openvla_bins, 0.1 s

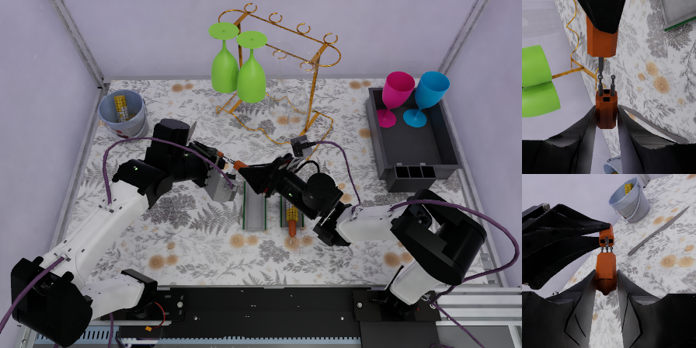R -32 -12 865, -75 -62 25, 46 -21 86, 20. L -114 -45 888, 61 -11 79, -32 87 37, 20. Camera 945, -1 -50 -86

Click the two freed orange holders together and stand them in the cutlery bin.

128 128 128 128 128 128 0 129 128 128 128 128 129 0
